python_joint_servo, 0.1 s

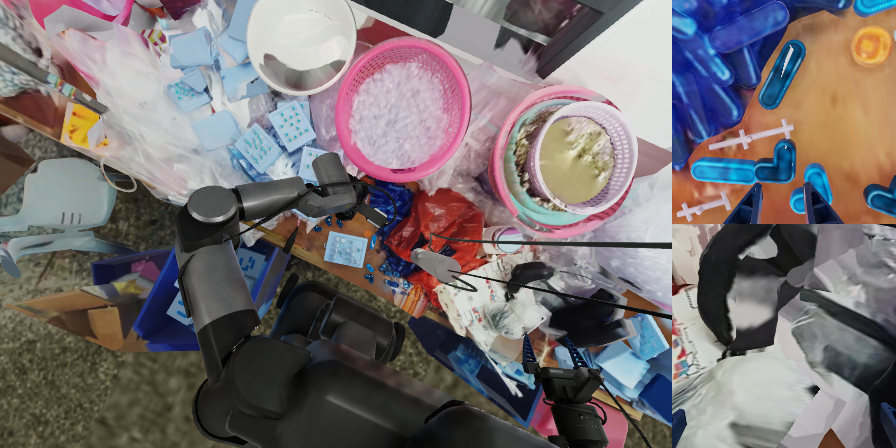R joints 25 -16 -49 -107 95 -73 17, 236 -427 153, 76 27 -60, 35 -94 2, 101. L joints -48 56 -65 -92 -107 -54 -34, 359 185 56, 6 -27 -96, -99 13 -10, 21. Camera 228 191 993, 6 3 -100, 43 -90 0
right.servo_j([0.436, -0.272, -0.850, -1.862, 1.658, -1.268, 0.291])
right.gripper.move(0.101)
left.servo_j([-0.832, 0.974, -1.133, -1.598, -1.859, -0.946, -0.601])
left.gripper.move(0.021)

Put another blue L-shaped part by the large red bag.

left.servo_j([-0.830, 0.963, -1.135, -1.589, -1.864, -0.942, -0.604])
left.gripper.move(0.020)
